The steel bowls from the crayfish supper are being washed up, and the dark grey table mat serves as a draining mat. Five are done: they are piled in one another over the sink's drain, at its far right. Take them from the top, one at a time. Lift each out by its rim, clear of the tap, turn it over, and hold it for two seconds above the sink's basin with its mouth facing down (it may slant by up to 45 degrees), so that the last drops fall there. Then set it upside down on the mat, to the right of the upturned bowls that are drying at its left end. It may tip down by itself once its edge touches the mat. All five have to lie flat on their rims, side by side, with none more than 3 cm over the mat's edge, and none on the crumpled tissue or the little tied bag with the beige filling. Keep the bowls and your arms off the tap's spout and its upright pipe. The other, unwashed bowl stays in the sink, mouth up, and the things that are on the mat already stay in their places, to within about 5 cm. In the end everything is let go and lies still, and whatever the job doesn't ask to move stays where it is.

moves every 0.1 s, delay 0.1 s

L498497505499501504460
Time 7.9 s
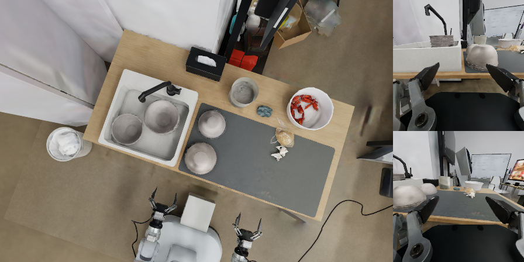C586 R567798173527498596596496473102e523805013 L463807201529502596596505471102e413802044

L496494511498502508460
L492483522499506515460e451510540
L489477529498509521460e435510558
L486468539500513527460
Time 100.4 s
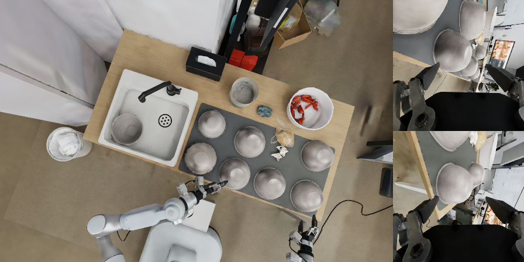C586 R642807166536554576523416549102e603763019 L534805209576555534551416520101e391783160

done
